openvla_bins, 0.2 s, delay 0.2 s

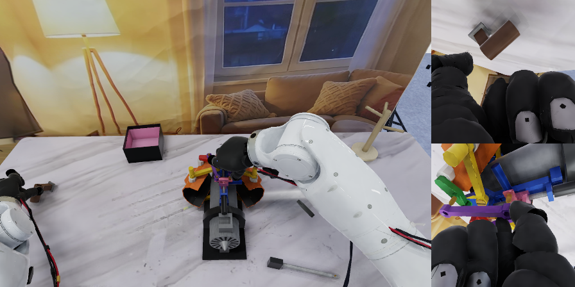R 33 75 645, -4 72 69, 47 62 -62, 11, tips -50 -118 188, -39 -137 194, -50 -116 104, -25 -109 113, -14 -106 108. L -565 135 758, 10 -2 99, -94 -32 9, 38, tips -25 114 210, -12 152 212, -23 116 122, -2 109 119, 11 106 111. Camera 703, -2 -71 -70

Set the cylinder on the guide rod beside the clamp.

128 128 128 128 128 128 0 128 128 128 128 128 128 128 128 128 128 128 128 128 128 128 128 130 132 128 128 128 109 128 128 128 128 128 128 128 128 128 128 128 128 128 128 128
